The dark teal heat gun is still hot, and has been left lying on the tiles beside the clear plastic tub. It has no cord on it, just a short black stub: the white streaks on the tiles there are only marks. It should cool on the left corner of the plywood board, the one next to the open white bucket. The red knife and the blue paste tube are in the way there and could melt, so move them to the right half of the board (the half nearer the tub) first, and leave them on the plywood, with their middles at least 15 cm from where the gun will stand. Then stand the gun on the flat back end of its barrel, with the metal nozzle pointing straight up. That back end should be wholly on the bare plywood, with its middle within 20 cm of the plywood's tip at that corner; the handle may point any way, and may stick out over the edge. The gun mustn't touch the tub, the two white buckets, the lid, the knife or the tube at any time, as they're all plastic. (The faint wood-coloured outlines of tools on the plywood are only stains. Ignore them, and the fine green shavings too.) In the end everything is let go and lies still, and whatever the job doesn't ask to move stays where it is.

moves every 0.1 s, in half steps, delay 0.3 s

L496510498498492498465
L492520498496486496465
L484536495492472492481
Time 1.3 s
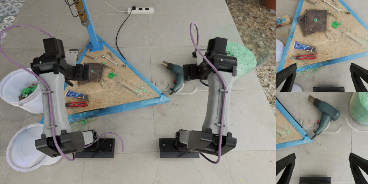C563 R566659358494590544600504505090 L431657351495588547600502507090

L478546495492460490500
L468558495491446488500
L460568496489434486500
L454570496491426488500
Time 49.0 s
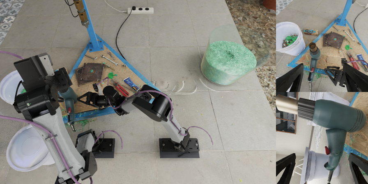C563 R416696338400509501509597524089 L418634334464565567588500547066

R513470517512504501500
R511470518512504501500
R511470518510504502500
R511470518510504502500
R511470518510504502500
R511470518510504502500
R511470518510504502500
R511470518510504502500
R511474518510504500500
R509488514506504498500
R504506506
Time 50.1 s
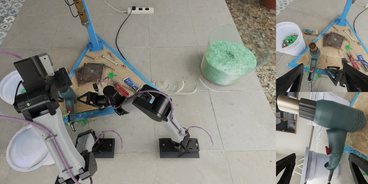C563 R417694338400509501508596525089 L418634334464565567588500547066

R502516502500502494500
R502518502498500494500
R502516502
R502516502
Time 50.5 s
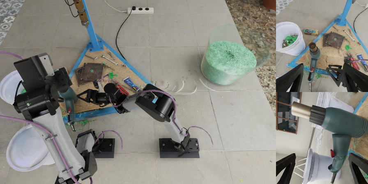C563 R418689340400506502507595529089 L418634334464565567588500547066

R502516502
R502516502
R502516502
R502514502
R502512500
R502512500
R502512500
R500510500
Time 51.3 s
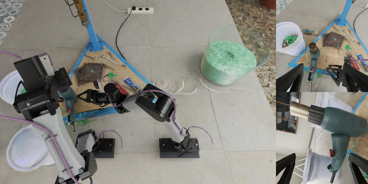C563 R418690340400507502508595529089 L418634334464565567588500547066

R500508500
R500508500
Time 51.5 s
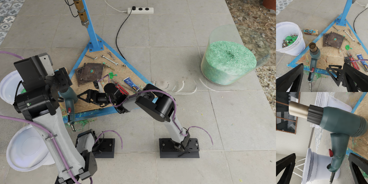C563 R418690340400508502508595529089 L418634334464565567588500547066

done
